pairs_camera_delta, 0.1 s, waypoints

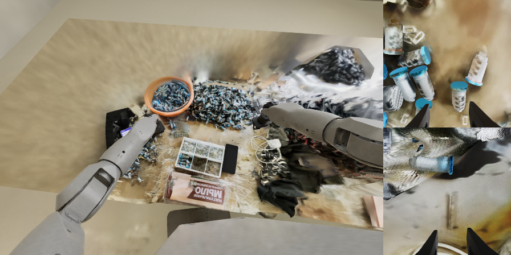R 416 -1 1004, -2 45 89, 95 -26 15, 27. L -219 36 995, -6 32 95, 84 -49 22, 36. Base. Head -6 62. Camera 931, 0 -47 -88

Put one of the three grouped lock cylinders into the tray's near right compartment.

R: position x=+5 y=-3 z=+6 rotation rx=+0.1 ry=-0.1 rz=-0.3 grip=-1 | L: position x=+2 y=+0 z=+6 rotation rx=+0.1 ry=-0.1 rz=-0.4 grip=-1 | base forward=+0 left=+0 turn_left=+0.0
